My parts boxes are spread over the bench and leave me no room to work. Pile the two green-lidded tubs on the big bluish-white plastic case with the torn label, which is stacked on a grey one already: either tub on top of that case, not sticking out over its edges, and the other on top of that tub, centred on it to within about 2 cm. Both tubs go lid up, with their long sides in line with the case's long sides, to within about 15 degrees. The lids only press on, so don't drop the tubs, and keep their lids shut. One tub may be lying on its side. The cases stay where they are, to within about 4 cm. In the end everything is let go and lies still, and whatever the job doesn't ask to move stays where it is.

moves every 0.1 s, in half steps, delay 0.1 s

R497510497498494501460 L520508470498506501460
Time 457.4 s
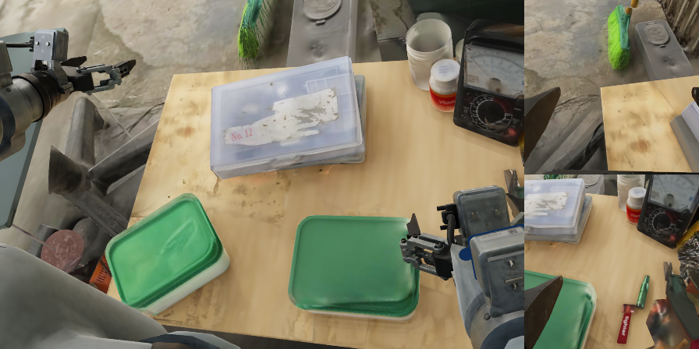C557 R508656321492561579600500510101e491597174 L385653405525557578595501469102e295618289

R494520494497488499460 L540518443496514501460
R491528486495480497460 L562526413494524502460e471462501
R483532480493474498460e553464508 L571528400494528500460e466452507
R489534480491472497460e564464515 L578522391492534501460
R492538482491470497460 L580518390490536503460
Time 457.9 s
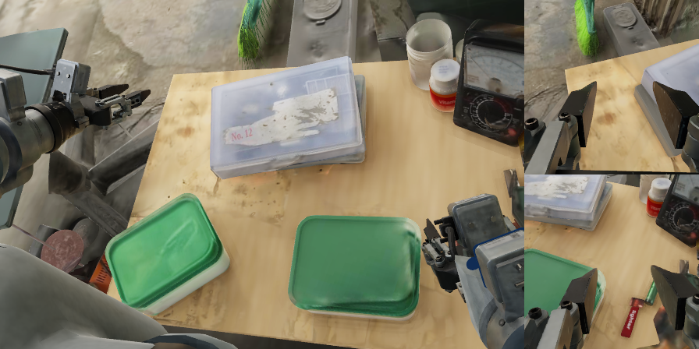C557 R505660319482563576597500524047e498593175 L396657390536560572590500455047e291612289

R496538487491466497469 L576512391490538503469
R498542486490464495484 L579508386490542501484e488466527
R501542491490464495500 L576504391490540501500e491468538
R499542492491464497500 L576504391490540503500
R500542494491464497500 L576518391490542503500
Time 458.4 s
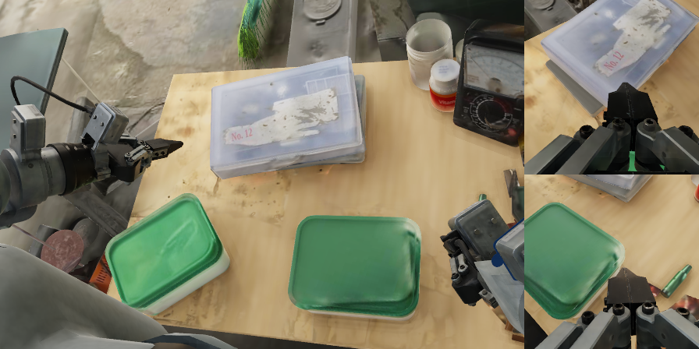C557 R502671315460570559583500556000e518587186 L417661359558567547566496425000e289607293

R500542494491466497500 L575530394490540501500e522508541
R503542495492468496500 L567554403490536501500e525508546
R503542495492470496500 L562570411490536503500
R501538496492474496500 L551578423490530503500
R501534496493478498500 L541578437492522502500
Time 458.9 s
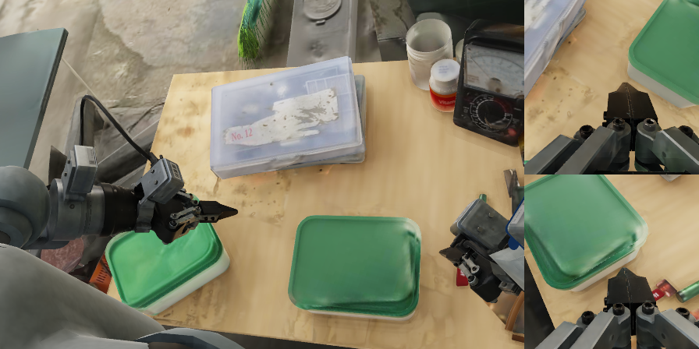C557 R501681314447575540562502578000e535584202 L436672332568571518536489407000e295611302

R501528496496484499500 L529566453494516502500e529510537
R503522497496490499500 L524550463496512501500e524500541
R501512497 L510528484501506502500
R502504499 L503512495
L499502504
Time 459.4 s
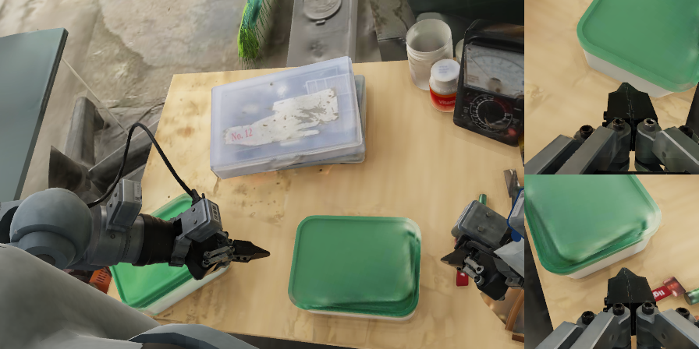C557 R501686313444576531553505584000e541582212 L442684322569572508525486404000e301614308

hold
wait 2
R492524501 L505526503
R486548502 L511550503
R479558500 L516564497
R478558503 L521562493e532518521
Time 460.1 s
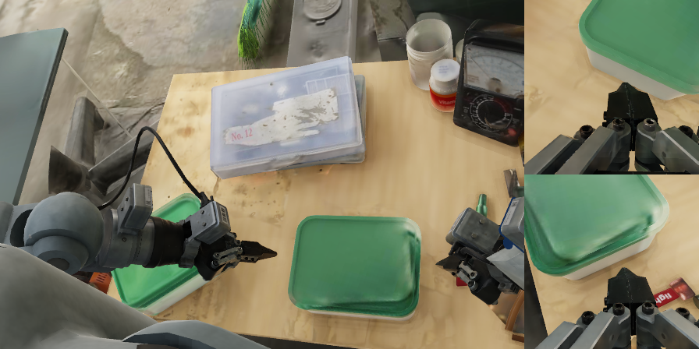C557 R499692314443576531553505584000e542583215 L444690323570571509525487404000e304616309

R474540504 L525544492e534512527
R472524505 L523528495
R470506505 L525506494
R465494503 L524494490
R472488503 L519488488
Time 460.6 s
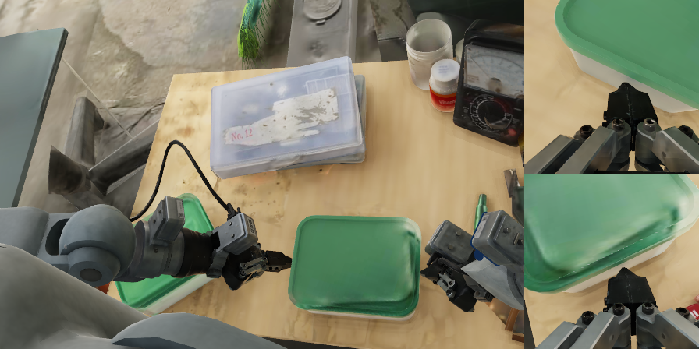C557 R493699314444577531553505584000e541589217 L450697322569572509526487404000e310620313

R470486499 L522482484e516494524
R472476498 L522470484e512486532
R474468498 L522460484499504496500
R475448500 L522438484498504494500
R475434500 L522422484498504492500
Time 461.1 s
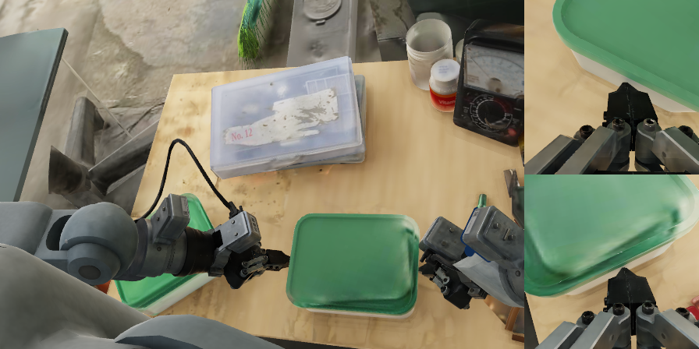C557 R493696314446578531555504584000e542586216 L450696322566575510527488405000e312618317

R473428500 L521416487499502492500e498470528
R472430497 L521416487499502492500e501464535
R472454497 L520440485499504492500
R472476497502498506500 L520466485500504494500
R470486493502496506500 L517480482498504494500
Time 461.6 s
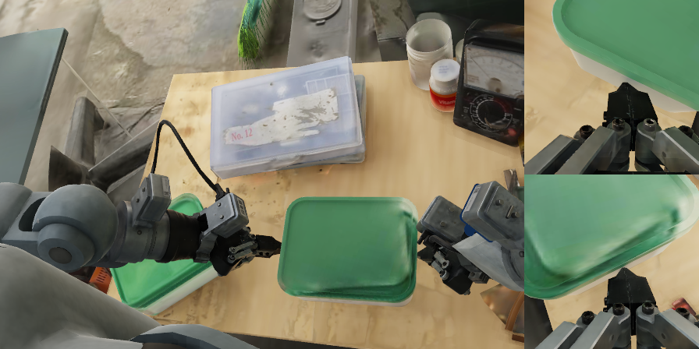C557 R493685315447578532555503583000e542581213 L450683323567574510528488405000e311613321

R471486495502496506500 L519480481498504494500
R471488495502496506500 L519480481498504494500
R471488495502496506500 L520480483498504494500
R473488496502496506500 L520480483498504492500
R473488496502496506500 L520480483498504492500
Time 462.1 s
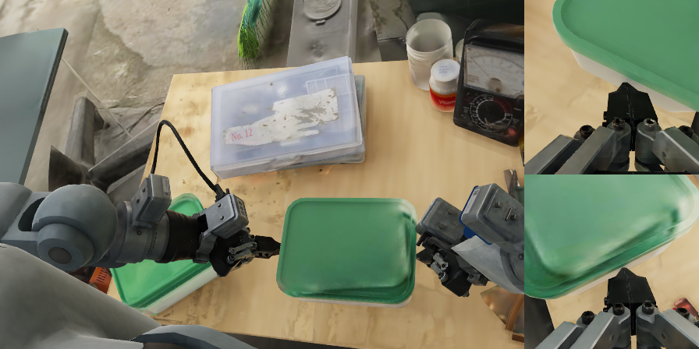C557 R493685315447578532555503583000e541581212 L450683322566574510527489405000e311612322

R472486497502496506500 L520480483498502492500
R472486497502496506500 L520480483498502492500
R472488497502496506500 L520480483498502494500
R467472515500494506500 L511466501498502494500
R462456533500494506500 L504450518498502492500
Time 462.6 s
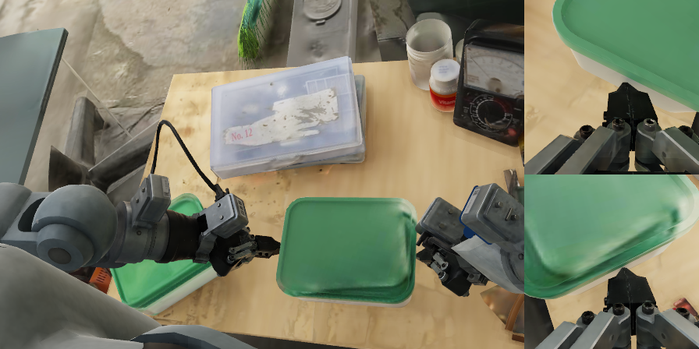C557 R493684315447578532555504583000e542580214 L450683323566574510528488405000e310611322

R457446556504492505500 L498438540499502492500e484446528
R453448561502490508500 L493438551e484434535
R445456564502488508500 L488440567501500496500
R458470547502492506500 L502458537
R453470557500492506500e489592525 L500460546500500494500
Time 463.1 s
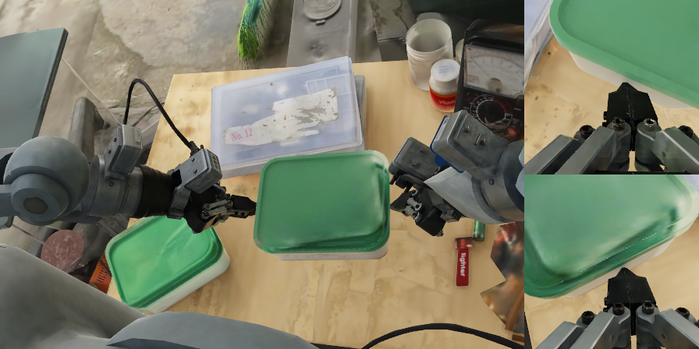C557 R487675331444577530552504586000e548577230 L444674336566574511529488405000e305599326

R440470589501490508500 L489464564498500494500e487446517
R430464617506488511500 L480466595503498495500e487438519
R432470614506488511500 L481474592
R432480610504488511500 L482482588501498496500
R431486606501488510500 L483482592500496494500
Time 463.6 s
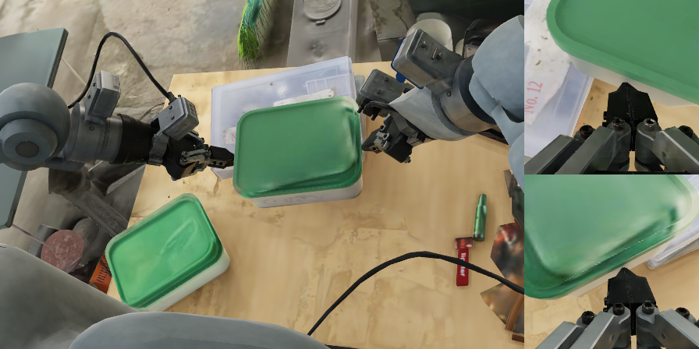C557 R479671355441576527546504589000e542604246 L436670357566575512531488406000e302589328

R433490604499488511500 L486480593502498493500e505468515
R434494595499488511500 L490480592502498493500e511470520
R436500588499490509500 L492486585
R443510565498492507500 L499496563
R448516546500492506500 L506504546
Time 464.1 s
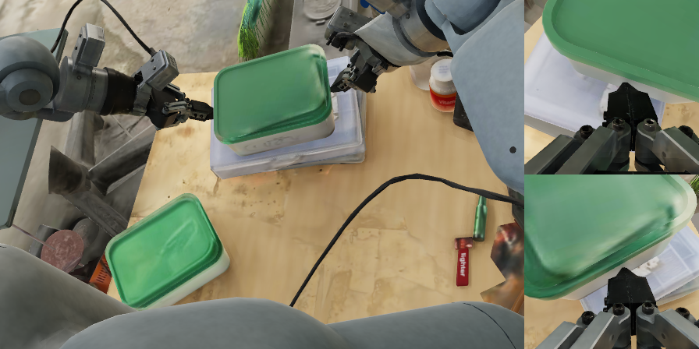C557 R470671381438574524541505591000e532615273 L427671380565574514534488407000e303583330

R457524522500492506500 L516512522
R461526510498494507500e488502527 L520514510
R464524499497494505500e495498516 L524510496e515500514
R467518494499494504500 L527506491e514498512
R485510499500494506500 L514500498
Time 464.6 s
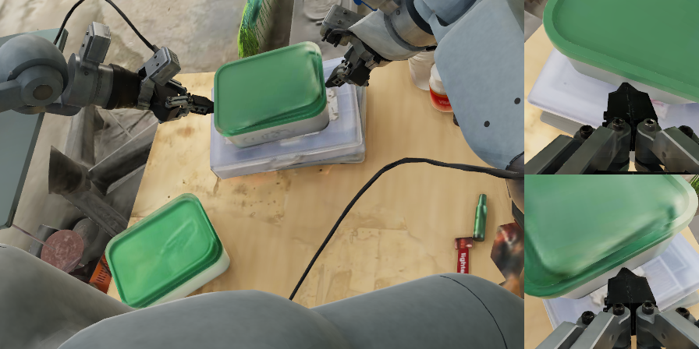C557 R468678388437574523540506592000e529616281 L425678386565574515534488407000e305584332

R498506501500494506500 L497502503
R510500499500496500500 L484500501501502502500
R521494501500500494500 L471498501501498508500
R528474503501500485500 L472476498499500515500
R526454502500500481500 L475454495499500517500
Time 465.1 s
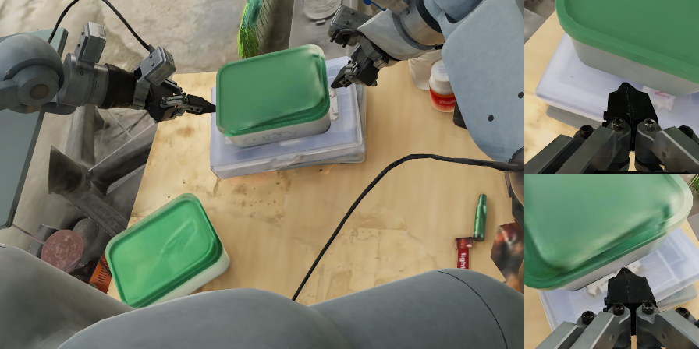C557 R471679387438575521538505593000e529614282 L422678386564576514534489407000e305582333

R513430502502498480500e530452507 L487428500502502518500
R509424501503498478500e530444509 L489424497501502523500e508434518
R503452501503498484500 L502448499502502512500e509450516
R496484501503498495500 L503482497
R497504497 L498506492
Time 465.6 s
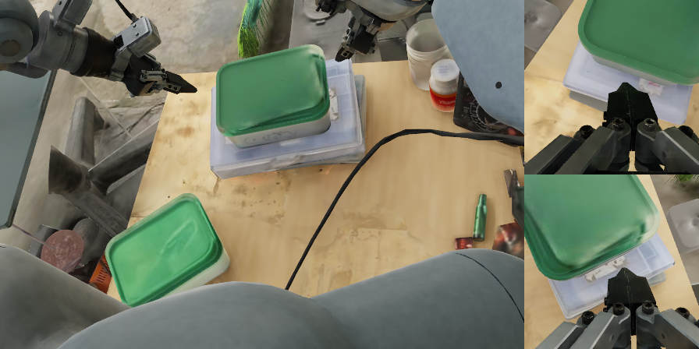C557 R475665388449583522538499593000e535605284 L418664387552584514535494406000e304571334

L501502496
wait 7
R478488484501496502500 L478504471
R455476466501492502500 L459508444499502498500
R427476448503486503500 L441512416496504495500
R410484436504482505500 L435512401496506495500e434476425
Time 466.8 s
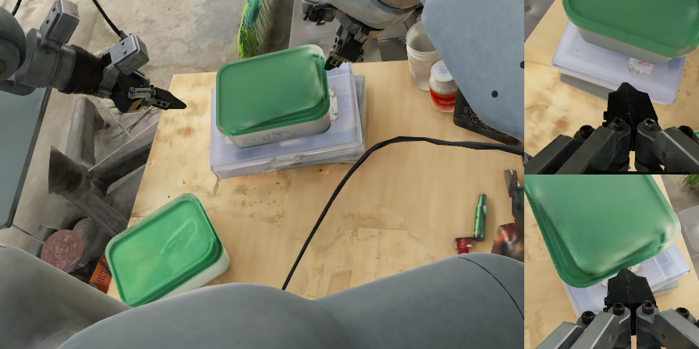C557 R469663383449583520534499594000e536605282 L412665379553584513534493406000e298570328

R403494426504478507500 L428512393496506495500e433476415
R403496426504476507500e506502486 L429510390498508492500
R403496426504474507500e501502491 L428510393498508492500
R405498426504474507500 L430510392496506493500
R403506426505474509500 L430510392495506491500
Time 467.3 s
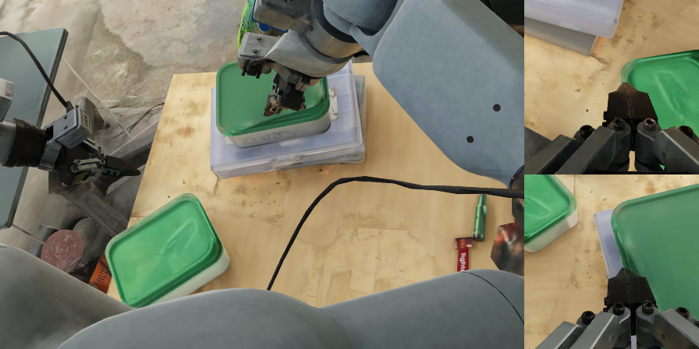C557 R446662366441580512516496599000e536607278 L392668353558581508528490404000e282567303

R402514424504474507500 L428510393495506491500
R413542431504476507500 L426518396496506493500
R422564439502476508500 L429524397498506494500
R448584456499482504500 L440542412496504495500
R469586474501486504500 L451556427496502495500
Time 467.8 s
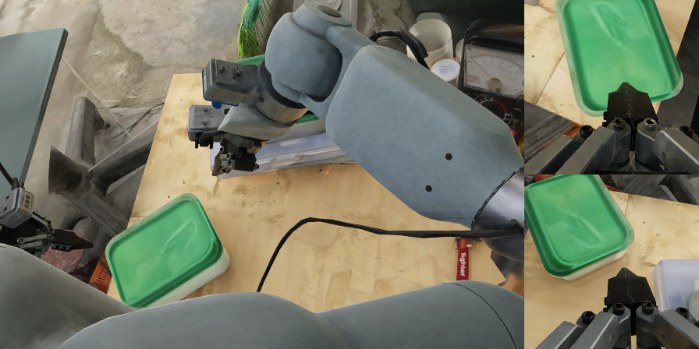C557 R424672349434575502494492600000e531614278 L374673327563577502520486403000e274564274

R487576487501492502500 L460560454
R493562492499494503500 L470558472
R497532497 L486532490
R502512499 L492512496e500498515
L499502503e501496510
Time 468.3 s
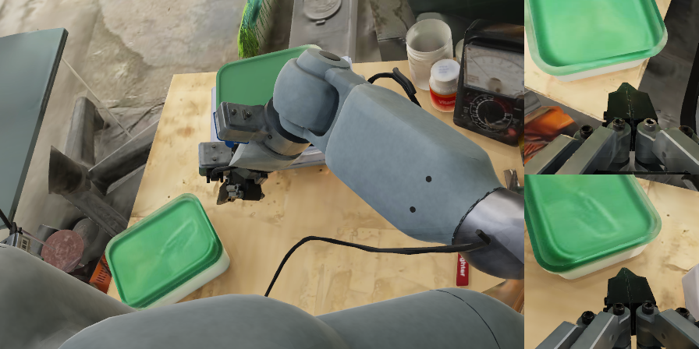C557 R421686346433574498488492599000e527619278 L367684318564576501520484403000e274563272

hold
hold
L497500503
L497500503
L499502503
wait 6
R494524500 L504524507
R487548498 L510546511
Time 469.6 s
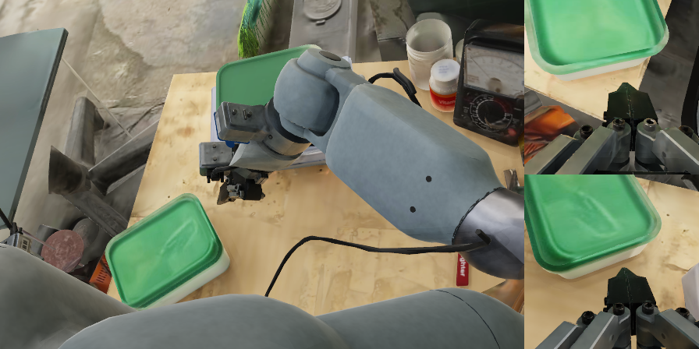C557 R420686347433574498488491599000e527620278 L367685318564576501520485403000e274563275

R481562487 L513558506
R479562481 L516560505
R477544482 L519542507
R476528483 L520526508
R473510481 L523506512
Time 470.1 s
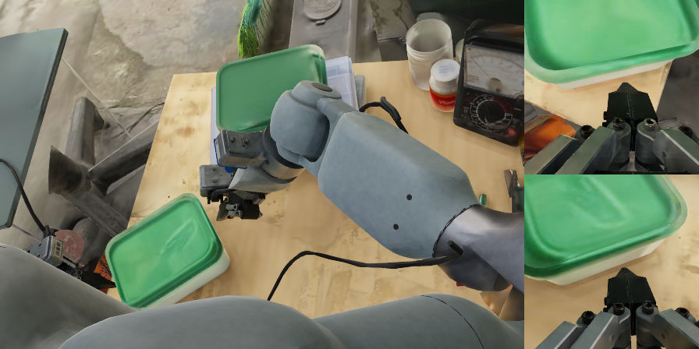C557 R415698345433574498488491599000e523624278 L373697322565576501520485403000e277568290

R473500475 L522494510
R475492474 L520488508
R474488473 L524482509
R475480474 L522472510
R477472476497496503500 L523462512503502495500
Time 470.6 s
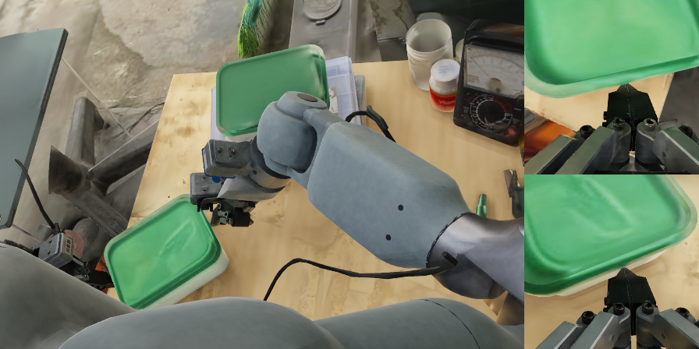C557 R413698343434575500490491599000e522625277 L374698322562578500521483404000e277569292

R478452478497494505500 L523442514504502492500
R477434480499494504500e503498497 L524426515504502492500
R477428482499496504500e501498497 L524420515504500494500
R477428480500496506500 L524420515506500494500
R478454478498494507500 L525444511506502494500
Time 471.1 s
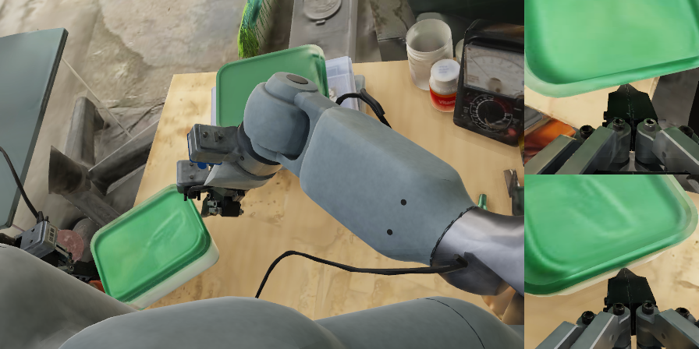C557 R413689343435576501490491599000e523624277 L374688322562578499521482404000e275566284

R476476478497494505500 L523470512504502494500
R476488476497494505500 L522480510504502494500
R476488476497494505500 L522480510504502494500
R476488476497494505500 L520482510504502494500
R476490476497494505500 L520482510504502494500
R475490474497494505500 L520482510504502494500
R475490474497494505500 L520482510504502494500
R483464480497496505500 L527456519504502494500
R491440486497496505500 L534432527504502494500
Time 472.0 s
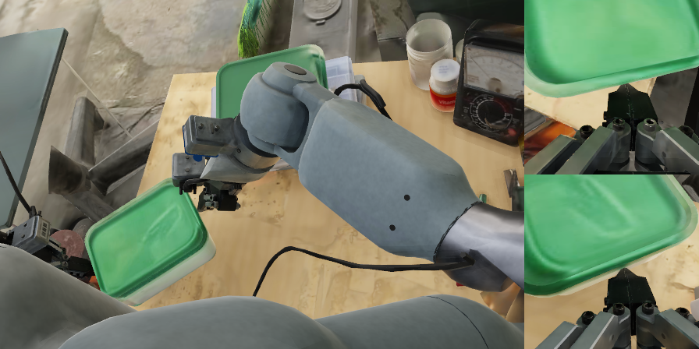C557 R413684343435576501491491599000e525622277 L374683322563578499520482404000e275565280

R503414497499498504500 L544408540508504491500
R508404498499500504500 L550398543508504491500
R520396508501502504500 L556390558510504491500
R528394516501502504500 L564384568509506489500
R541408529501502504500 L573400582509506489500
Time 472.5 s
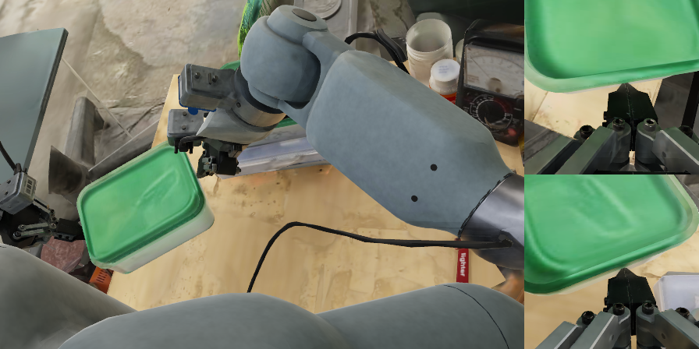C557 R422664350436576505496490599000e530615278 L381663331565576499519483403000e275565279

R548426537501502504500 L577416591510506491500
R551452542499504503500 L584440597510506491500
R555470547499504503500 L588458604510504491500
R555484547497502503500 L590472603508504491500
R554490550497502505500e511470515 L592476603508504491500
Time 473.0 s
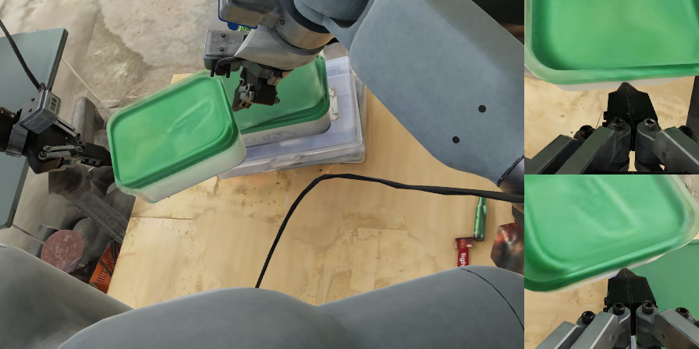C557 R442651366438578513505487599000e535607280 L399651353568573499515485402000e281566302

R554492552497504505500e508470518 L594478604508502491500e560522602
R555498554497504503500 L598478601505502490500e567526596
R547506548497502503500 L593484592503502491500
R539510548499502503500 L586490584503502491500
R519524532 L570504560503502491500
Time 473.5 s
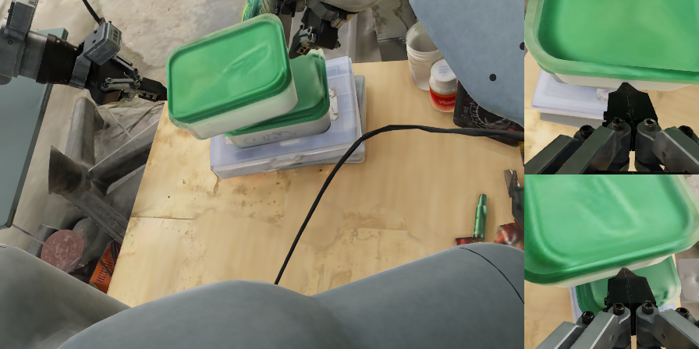C557 R462651383440578518512486598000e537601284 L419652377570571500513487402000e296570326

R504536518497498503500e493494519 L556514543504502492500
R486542502497496503500e496496514 L538518521502502493500
R477536495497494505500 L532516507502504493500
R470526491498494507500 L527512498503504495500
R468520491497494505500 L523508495501504496500
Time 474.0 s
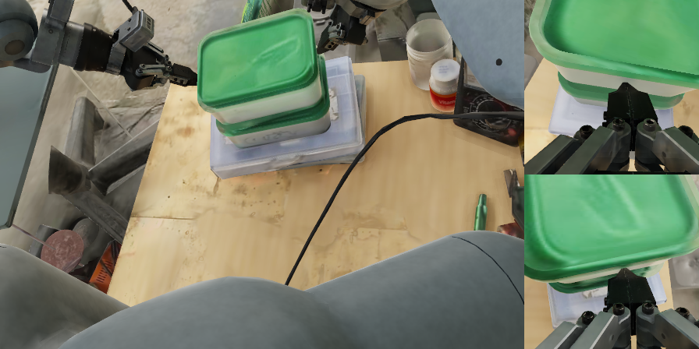C557 R469660389441579519514487598000e536600287 L425660386571570502514488402000e305574334

R483512493499494504500 L510504497500504494500
R499508498499494504500 L496504501501504496500
R510502497498496501500e506482506 L482500497501502502500
R523498499500498494500e511474503 L472498497501502508500
R532474502501500485500 L470474497499502515500
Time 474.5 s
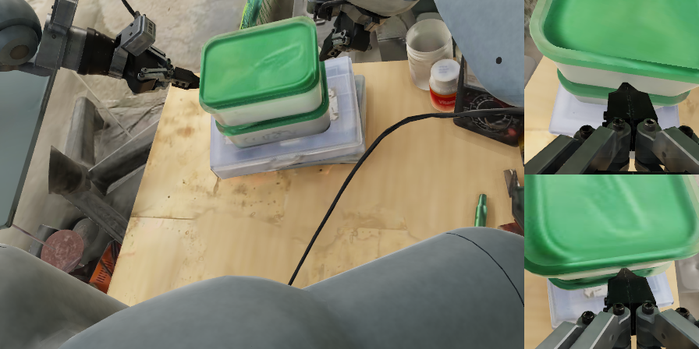C557 R470662388440578517512488599000e536599288 L424662386572570501512489401000e305575334

R527456500500500481500 L474452498499500517500
R515436501501498479500 L484432501502500518500
R515432500501498477500 L487430498501502523500
R521426493503512491500 L468438510505488509500
R532424488506526504500e538458448 L445452524510476497500
